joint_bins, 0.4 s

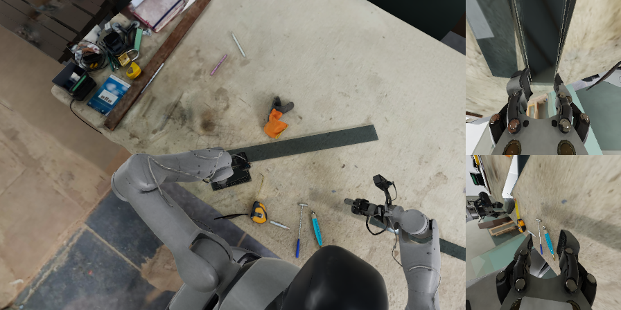R joints -29 -55 35 -80 11 13 72, 455 -55 117, -4 71 -70, 27 -67 -70, 50. L joints 117 20 -86 -118 2 0 -45, 261 399 47, 0 0 -100, -55 -84 0, 43. Camera 64 201 1413, 22 15 -96, 57 -82 0

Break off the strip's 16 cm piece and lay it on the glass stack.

129 129 126 128 129 127 127 106 139 128 122 131 130 129 131 0
